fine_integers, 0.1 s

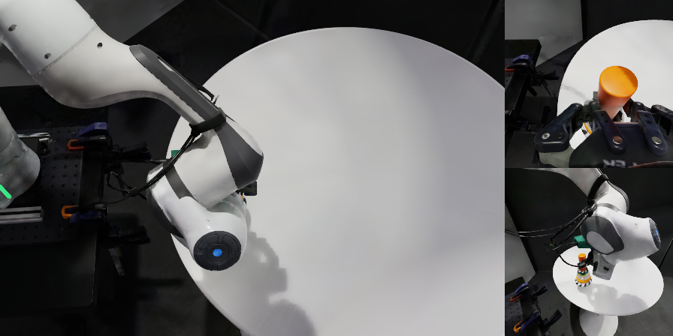R 475 -138 180, 1 76 -66, 100 -3 -2, 39. Camera 494 -744 1210, 4 51 -86, 100 -8 0
47489,-13791,18032,-17445,-16776,-7754,3915

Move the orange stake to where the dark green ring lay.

46201,-20557,17454,-17075,-17025,-7941,22
